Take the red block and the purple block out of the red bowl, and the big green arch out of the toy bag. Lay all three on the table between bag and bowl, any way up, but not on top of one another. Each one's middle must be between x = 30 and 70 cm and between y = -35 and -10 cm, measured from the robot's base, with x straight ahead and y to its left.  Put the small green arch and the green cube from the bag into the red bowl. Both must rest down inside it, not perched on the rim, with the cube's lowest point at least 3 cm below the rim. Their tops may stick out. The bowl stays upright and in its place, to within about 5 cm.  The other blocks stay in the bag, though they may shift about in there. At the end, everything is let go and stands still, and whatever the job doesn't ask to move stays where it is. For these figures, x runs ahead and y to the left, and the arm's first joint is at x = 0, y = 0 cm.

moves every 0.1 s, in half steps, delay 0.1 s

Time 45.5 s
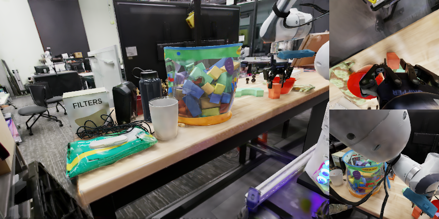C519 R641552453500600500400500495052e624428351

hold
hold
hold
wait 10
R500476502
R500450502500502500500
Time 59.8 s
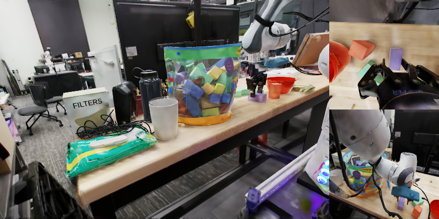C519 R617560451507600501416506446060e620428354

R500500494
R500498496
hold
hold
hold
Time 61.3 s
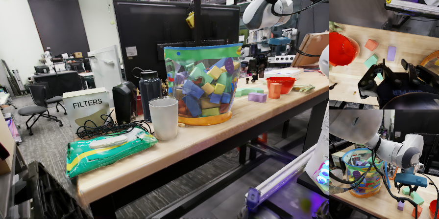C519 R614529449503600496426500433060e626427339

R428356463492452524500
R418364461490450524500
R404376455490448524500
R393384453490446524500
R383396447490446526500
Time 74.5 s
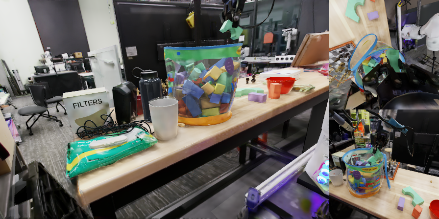C519 R575480429495595470526473407033e625427342

R578490541502498492490
R562492535500498494490
R564492537500498494490
R566494539500498492490
R574494545502498492490
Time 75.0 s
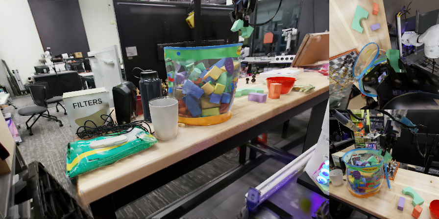C519 R587480435499596473526474407033e626427342

R558496539500498492490
R562498543500498492490
R565498549500498492490
R575500555500498490490
R559500549500498492490
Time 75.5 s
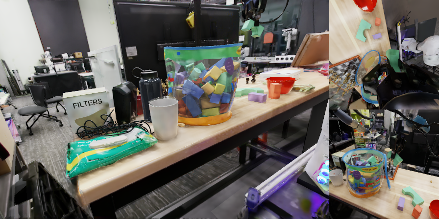C519 R601480440503597475526476407033e626427343

R561502553500498492490
R563502555502498492490
R573504563504498492490
R557502557504500494490
R561504559504500492490
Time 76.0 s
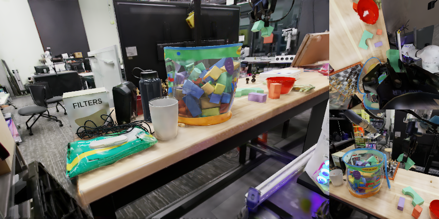C519 R615481446506597477526476407033e625427346

R565506561504498492490
R573508567504498490490
R559506559504498492490
R561508561504498492490
R565510563504498492490
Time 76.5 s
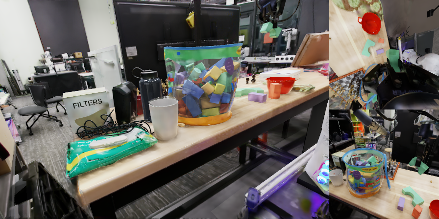C519 R627482453510597479526477406033e624428350

R575512569504498490490
R561510561504500492490
R563516561504500492490
R565520563504498490490
R573526565504498490490
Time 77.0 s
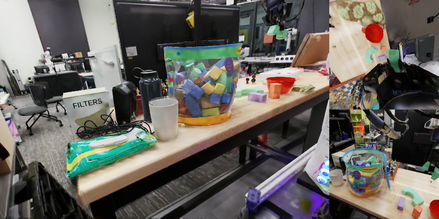C519 R640485460513597482526479406033e623428354

R559522557504498490490
R557532555504498490490
R557542557504498490490
R561552557504498490490
R549546549502500492490
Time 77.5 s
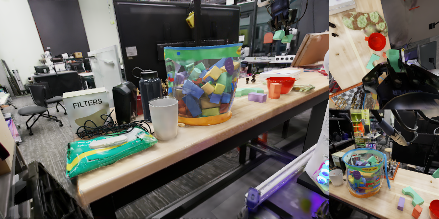C519 R652491467517597484526480406033e622429359

R542560544502500492490
R536572540504498492490
R534584540504498494490
R526570532504498494490
R522576528504498494490
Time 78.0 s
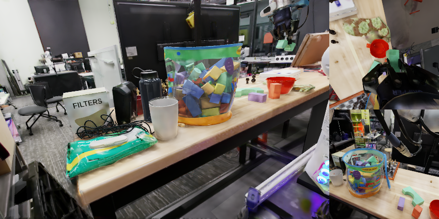C519 R660503471520597485526480405033e620430364

R518582526504498494490
R518592524504498494490
R514576520504498494490
R512576518504500494490
R508572518504500494490
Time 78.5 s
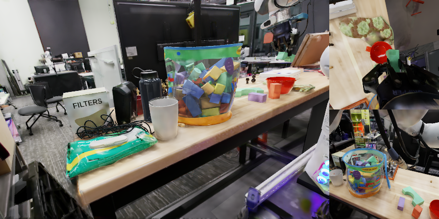C519 R663517473522597487527481405033e620431367

R508570516504500494490
R506558516504500494490
R506550514504502494490
R504542514504502494490
R502536514504504494490
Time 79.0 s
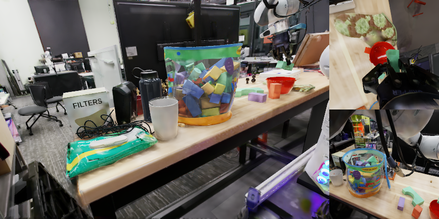C519 R664528474524596488528482406033e619432369

R502532514504504496490
R502528514504504496490
R502522514504504496490
R502522514504504496490
R500522514504504496490
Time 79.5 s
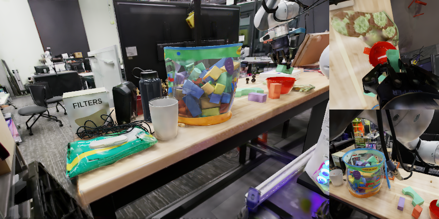C519 R665532474524596489529482406033e619432370

R500524514504504496490
R500520514502506496490
R500516514502506496490
R500510516502506496490
R500508516504506496490
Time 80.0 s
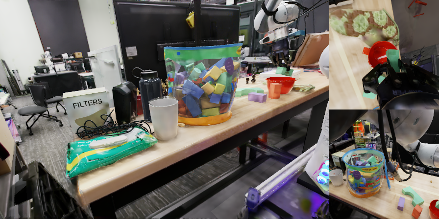C519 R665534473525596489529482406033e618432371

R500506516504506496490
R500504516504504496490
R500504514
R500504510
R498500508
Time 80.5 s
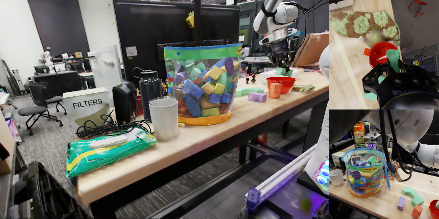C519 R665535475525596490527483405032e618433372

R498498506
R500494504
R500494504
R500496502
hold
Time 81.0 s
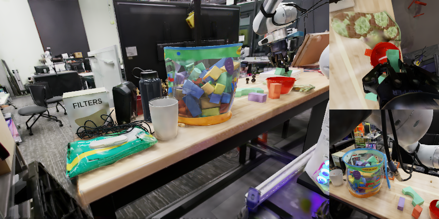C519 R665535476526596491526483405032e618433373

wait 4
R500498496
R500498496
R500498496
hold
R502520498
R506542500500502498490
R506568502
R504584502
R502578504
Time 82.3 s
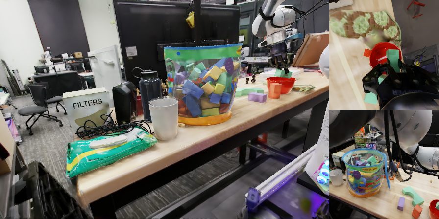C519 R665542476528595488526481405032e616435376

R500572504
R498560504506502504490
R498552504506502504490
R498538502506502506490
R498534502506502506490
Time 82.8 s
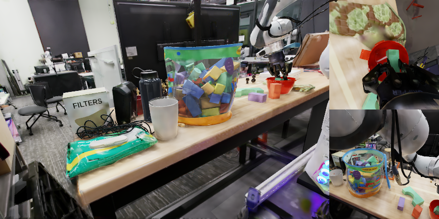C519 R666550476530595487526479406032e615437380

R496532502506502506490
R496532502506502506490
R494534502506502506490
R494534502506502506490
R494534502506502506490
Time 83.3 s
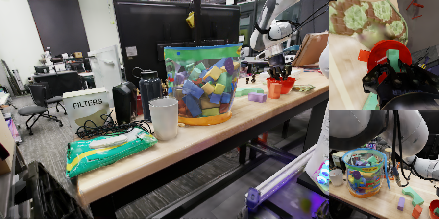C519 R666553476530594487526479406032e614438382

R494530502506502508490
R494526502506502508490
R494520502506500508490
R494516502506500506522
R494514502506500506522
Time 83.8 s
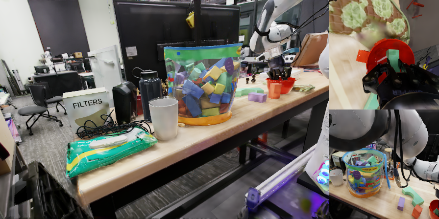C519 R666555476530595487525479405032e614438383

R494514502506500506522
R496512500506500506515
R498508498504500504507
hold
R496498498
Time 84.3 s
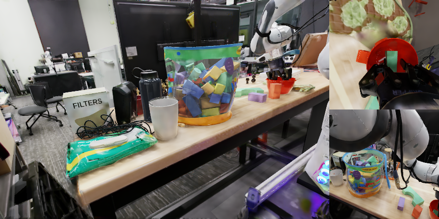C519 R666558476528595490525482405054e614438383

R496494498
R496494498
R498494498
R498494498
R498496498
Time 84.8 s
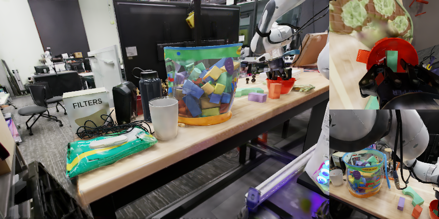C519 R665557476528596490526483405054e615438383

hold
hold
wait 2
R500474498
R500444500
R498400498500502500500
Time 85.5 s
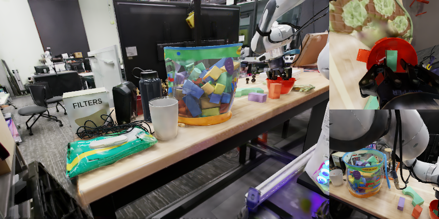C519 R665554476527596491526484405054e616436379

R496362496500504500500
R478340490500508502500
R460336484502514502500
R432350477502518502500
R412368471502520500500
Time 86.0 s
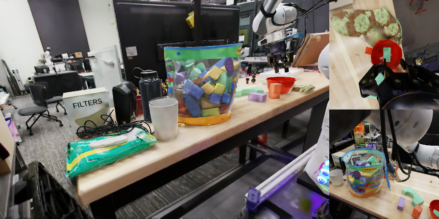C519 R658528474521597492522487403054e619432368

R406400469502520498500
R412424471502520496500
R420440473502520496500
R448462479500516496500
R448470477500516496500
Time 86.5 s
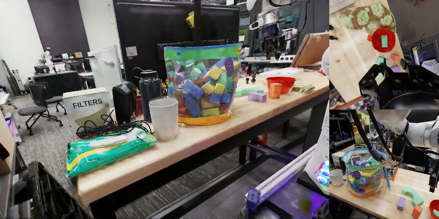C519 R641515470518598492515490402054e621429357

R442472475500518496500
R428470471500520498500
R440476475500516496500
R436476475502518498500
R432478473502520500500
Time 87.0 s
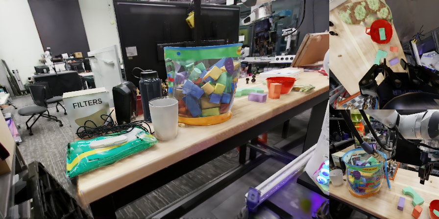C519 R629510466516598492508491401054e622428353

R424478469502520500500
R438482473502518500500
R432482473502518502500
R428480473502520502500
R418478469502522504500
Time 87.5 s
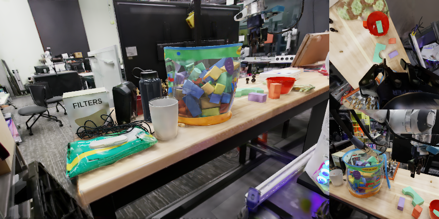C519 R615505462514599493500493400054e622427349

R434484475500518502500
R432480475500518502500
R430478475500520502500
R422474473502522502500
R438478479502518502500
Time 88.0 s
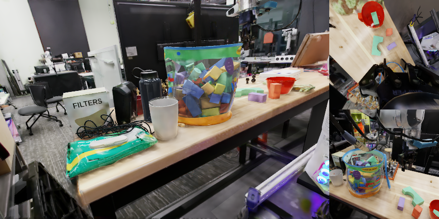C519 R601501458510599495493495400054e623427345

R436474479502518502500
R432470477500520502500
R424464475500522502500
R438470481500518500500
R436466485500518500500
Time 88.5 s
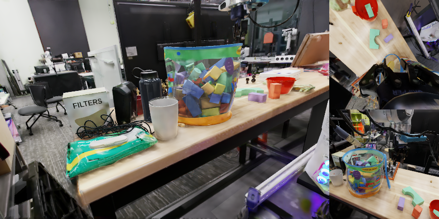C519 R588496453507600496486497401054e623427343

R432466485500520502500
R422462483500522502500
R436470487500518500500
R432474485500518500500
R426478485498518500500
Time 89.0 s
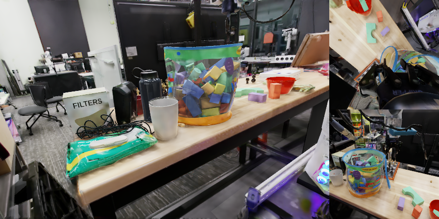C519 R576490449504600498479499402054e622427341

R416480481498520502500
R432484487498516500500
R428490487498516500500
R424494487498516500500
R412498485498518500500
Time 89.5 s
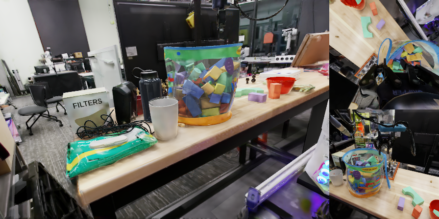C519 R564488445502600499473500404054e621427341

R428500493498516500500
R426510499500516500500
R430518503500516500500
R430522507500514500500
R440522509500512500500
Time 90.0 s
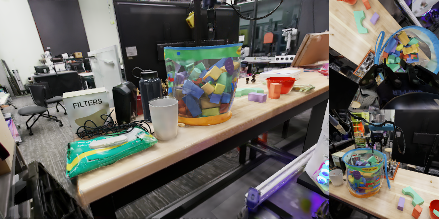C519 R552488440501600499468500405054e619427341

R450528513500512500500
R460530514500512500500
R466532514500512500500
R470532512500510500500
R472532510500510500500
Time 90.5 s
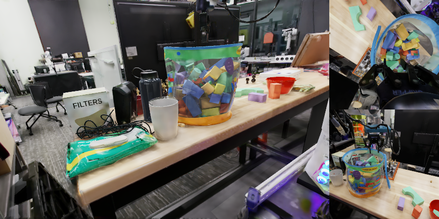C519 R546491439500600500466500406054e618427343

R476528510500508500500
R480528512500508500500
R482530512500508500500
R484532512500508500500
R486528512500508500500
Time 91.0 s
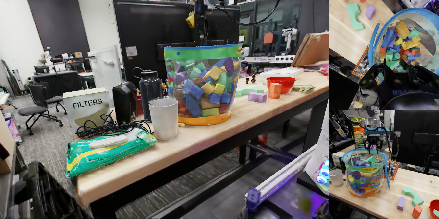C519 R545494439500600500465500406054e617427343

R486522512498508500500
R486518512498508500500
R486514512500508500500
R488514514500508500500
R488514514500506500500
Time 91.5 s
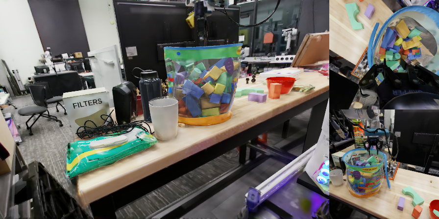C519 R544495439500600500464500407054e617427344

R490514512
R492510510
R496504506
R498498504
R500492504
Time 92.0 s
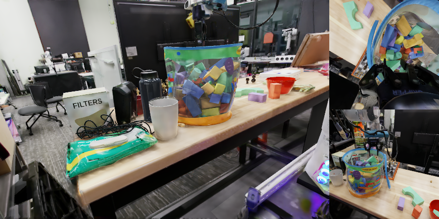C519 R543498440500600500462500407054e616427345

R500492502
R502492502
R502496500
hold
R502500498
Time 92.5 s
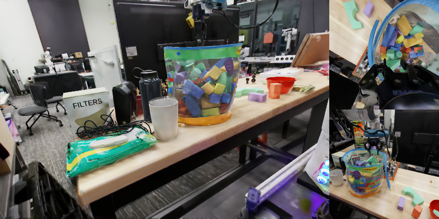C519 R542497441499600500462500408054e616427345

R502500496
R504500498
R504500498
R504526498
R506550498
R506552498
R504560500
R502556502
R502554502
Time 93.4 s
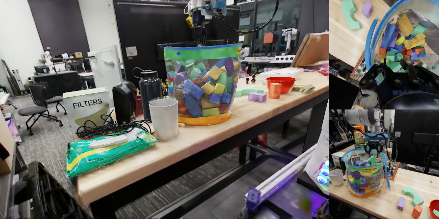C519 R543504440501600498462499408054e615427346

R502544502
R502538502
R502532502
R502530502
R502526502
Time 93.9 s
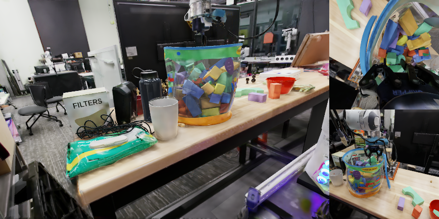C519 R543509440501600498462499408054e615427346

R502526504
R502526504
R502524504
R502522504
R502516504
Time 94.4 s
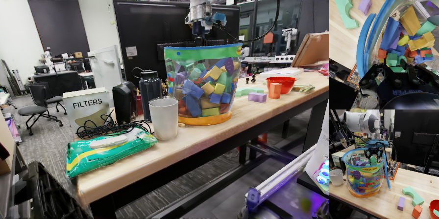C519 R543512440501600498462499408054e614427347

R502512504
R502510504504500502460
R502510504504500502460
R502510504504500502460
R502508502502500502460
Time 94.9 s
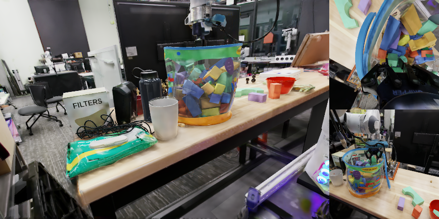C519 R543513440501600499462499408031e614427347

R504506500502500502467
R504504500502500500470
R504502498502500500470
R504500498500500500470
R504500498
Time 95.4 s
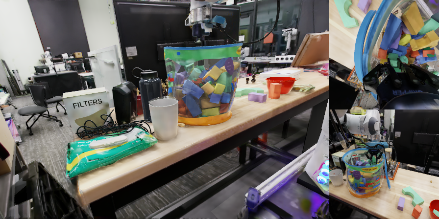C519 R543514440500600500462500408030e615427346

R504500498
R504500498
R504500498
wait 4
R502476498
R502454498500498498490
R506428498502496498490
R508408500502494498490
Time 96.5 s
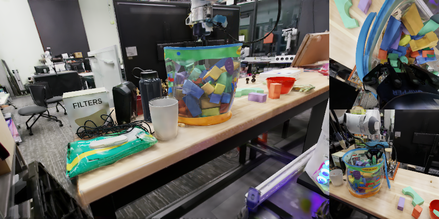C519 R544512440500600500462500408030e616427345

R516384504504490498490
R524368508504488498490
R546360511504486496490
R566356515504486496490
R578380519504486496490
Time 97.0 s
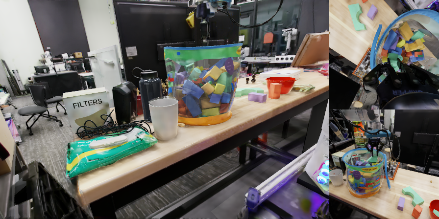C519 R550491440501600503468504405030e619427341

R584406523504488498490
R584428523502488498490
R560452517500490498490
R562466517500490498490
R566472521502488496490
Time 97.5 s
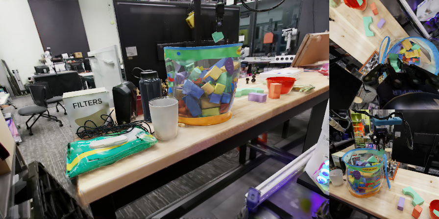C519 R565480443501600506473506404030e624427337

R580476523502486496490
R564480517502490498490
R568488519502490498490
R572498519502488498490
R582506525504486498490
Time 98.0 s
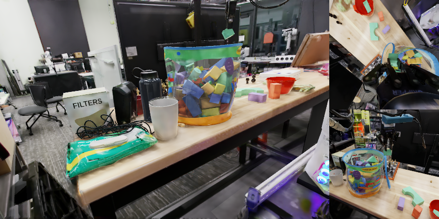C519 R580478448504600508480508402030e627428335

R564506521504490500490
R562512527506490500490
R562518533508488500490
R570524541508486500490
R554520535506488500490
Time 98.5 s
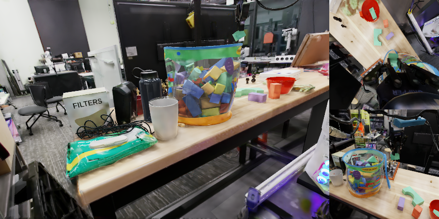C519 R594482452504599510487510401030e629428333

R556522537506488500490
R558522539508488500490
R568526545510486500490
R554518537508490500490
R558518539508488500490
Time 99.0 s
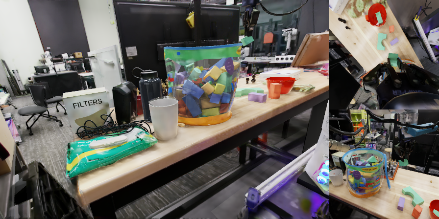C519 R605488457505599512492512401030e631428333

R560518543508488500490
R571520549508486500490
R556516543506490500490
R561514547506490498490
R565512553508488498490
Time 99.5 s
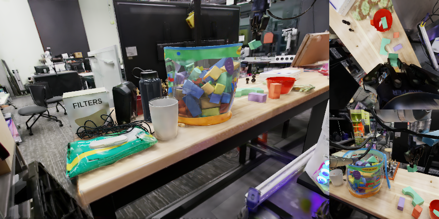C519 R616492462503599515499515401030e632428334

R575514559508488496490
R561510551506490498490
R565510551506490496490
R569506555506490496490
R579506561508488496490
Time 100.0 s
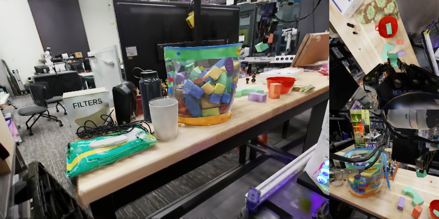C519 R630496468503598518507518402030e633428337

R567502555506492496490
R569502557506492496490
R571502561506492496490
R579506567506490498490
R563502559506492498490
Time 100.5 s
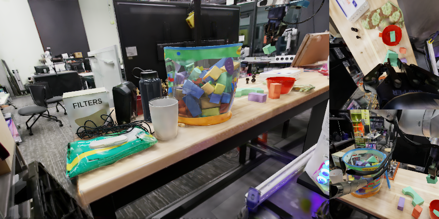C519 R643500474503598521513520403030e632428340

R563512559506492498490
R561520559506492498490
R569528561506490498490
R557520555504494498490
R553532553504494496490
